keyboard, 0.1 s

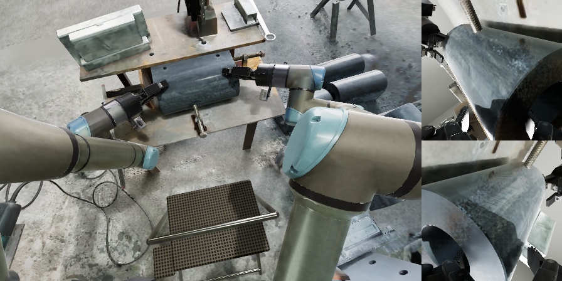R 27 599 580, -93 19 32, -34 -78 -53, 76. L -208 592 517, 65 24 72, -56 79 24, 70. Camera 730, -5 89 45, 100 5 0

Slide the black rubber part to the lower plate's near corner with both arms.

R> r1
